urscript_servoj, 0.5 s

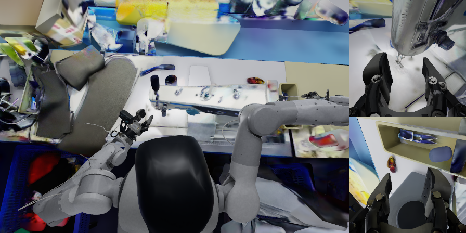R joints -158 86 5 -81 -174 5 82, 438 -590 174, 47 0 -88, -88 1 -47, 48. L joints 118 -42 -69 -130 47 4 9, 359 128 102, 82 -57 -2, -55 -80 26, 47. Camera 30 -8 1149, 30 1 -96, 6 -100 1
servoj([-2.7659, 1.5010, 0.0911, -1.4059, -3.0415, 0.0854, 1.4263]) # right
rq_move(157) # right
servoj([2.0591, -0.7407, -1.1958, -2.2625, 0.8172, 0.0646, 0.1517]) # left
rq_move(159) # left

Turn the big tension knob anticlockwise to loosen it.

servoj([2.1363, -0.9802, -1.0101, -2.3511, 0.8395, 0.1528, 0.2363]) # left
rq_move(157) # left
